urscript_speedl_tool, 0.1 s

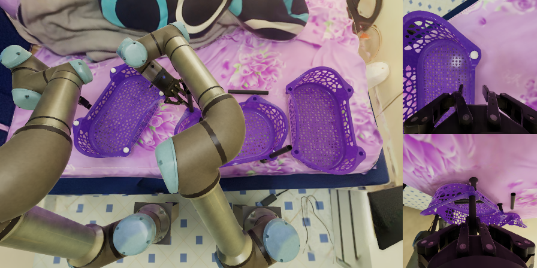R -63 769 347, 70 57 -43, 52 0 85, 20. L -539 814 363, 11 99 -6, -89 13 45, 50. Camera 933, -1 96 26, 100 1 0

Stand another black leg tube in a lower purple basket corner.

speedl(in_tool([0.000, 0.000, 0.000, 0.00, 0.00, 0.00]), a=5) # right
rq_move(109) # right
speedl(in_tool([0.000, 0.000, 0.000, 0.00, 0.00, 0.00]), a=5) # left
rq_move(110) # left
